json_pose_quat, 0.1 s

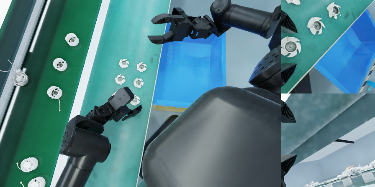R 388 -263 180, 49 82 30, -19 44 -88, 62. L 270 -47 22, -10 -64 -77, -99 17 -1, 61. Camera 159 31 766, 15 -16 -98, -72 -70 0
{"right": {"position": [0.388, -0.263, 0.180], "rotation": [0.805, -0.527, 0.265, -0.057], "gripper": 0.062}, "left": {"position": [0.270, -0.047, 0.022], "rotation": [0.259, 0.604, -0.720, 0.224], "gripper": 0.061}}

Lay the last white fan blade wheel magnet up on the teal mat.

{"right": {"position": [0.388, -0.263, 0.179]}, "left": {"position": [0.270, -0.034, 0.055], "rotation": [0.257, 0.594, -0.721, 0.249], "gripper": 0.062}}
